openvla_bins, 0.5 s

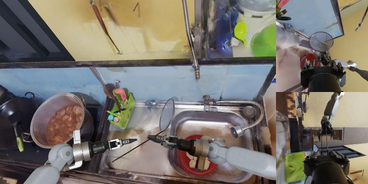R 53 198 890, -98 -21 6, 5 -46 -88, 25. L -20 204 872, 96 -17 23, 19 -26 -95, 56. Camera 1158, -24 -49 -84

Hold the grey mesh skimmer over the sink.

128 128 128 128 128 128 0 138 132 129 128 128 128 138
